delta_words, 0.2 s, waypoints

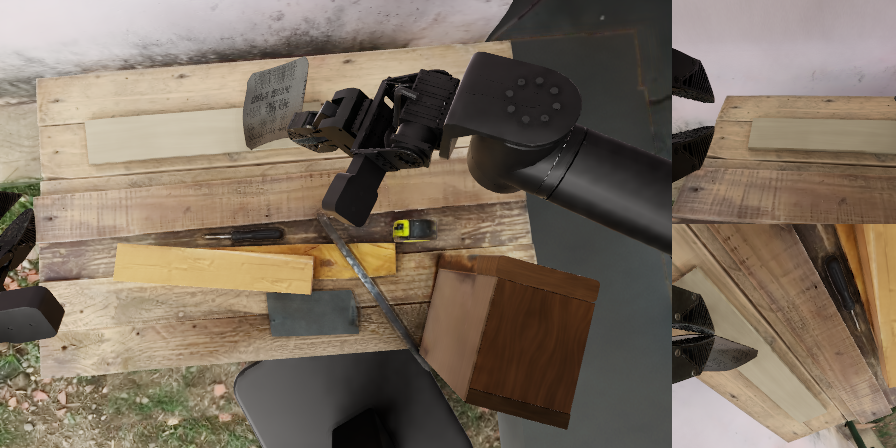R -60 634 183, -60 78 15, -69 -61 39, 2. L -412 552 66, -7 71 70, 7 70 -71, 24. Camera 758, 0 100 8, 100 0 0

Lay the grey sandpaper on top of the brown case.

R left 2 up 3 tipleft 1 close 2 L right 0 tipaway 0 open 1
